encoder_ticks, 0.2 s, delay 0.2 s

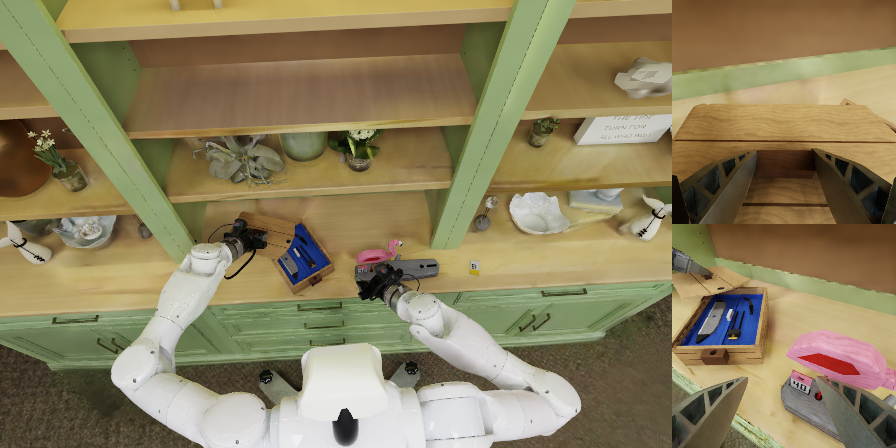R joints -86 -28 66 -136 74 38 -29, 445 -100 145, 73 39 -56, 47 -88 0, 61. L joints 28 -31 -17 -80 -79 29 -5, 645 246 111, 71 -35 -61, -38 -92 9, 44. Camera -85 4 1265, 54 -2 -84, -7 -100 -2
1067,1730,2795,502,2887,2480,1722,61,2372,1698,1852,1137,1146,2377,1995,44

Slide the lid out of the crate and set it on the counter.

1067,1730,2795,502,2887,2480,1722,62,2351,1635,1846,1262,1142,2388,1999,0
